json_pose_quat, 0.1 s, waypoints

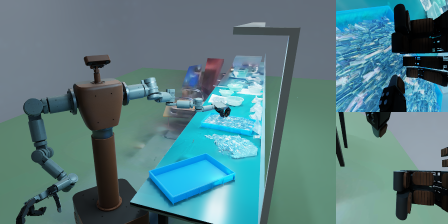R 472 -445 -15, 67 23 -70, -23 97 10, 144, tips -79 -43 124, -125 -204 92, -101 -217 86, -14 -82 62, 5 -92 53. L 106 1049 66, -3 8 -100, -27 96 9, 15, tips -70 84 98, -72 114 108, -44 112 100, -12 83 62, 8 92 54. Base. Camera 1593 -464 863, -80 50 -34, 53 85 0
{"right": {"position": [0.472, -0.445, -0.015], "rotation": [0.375, -0.087, 0.918, 0.092], "gripper": 0.144, "thumb": [-0.079, -0.043, 0.124], "index": [-0.125, -0.204, 0.092], "middle": [-0.101, -0.217, 0.086], "ring": [-0.014, -0.082, 0.062], "little": [0.005, -0.092, 0.053]}, "left": {"position": [0.106, 1.049, 0.066], "rotation": [0.009, 0.137, -0.990, -0.043], "gripper": 0.015, "thumb": [-0.070, 0.084, 0.098], "index": [-0.072, 0.114, 0.108], "middle": [-0.044, 0.112, 0.100], "ring": [-0.012, 0.083, 0.062], "little": [0.008, 0.092, 0.054]}, "base": [0.000, 0.000, 0.000]}

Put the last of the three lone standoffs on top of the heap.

{"right": {"position": [0.472, -0.446, -0.014], "rotation": [0.375, -0.088, 0.918, 0.092], "gripper": 0.145}, "left": {"position": [0.108, 1.050, 0.069], "gripper": 0.013, "thumb": [-0.071, 0.084, 0.098], "index": [-0.072, 0.115, 0.108], "middle": [-0.044, 0.111, 0.100], "ring": [-0.012, 0.082, 0.061], "little": [0.008, 0.092, 0.053]}, "base": [0.000, 0.000, -0.001]}
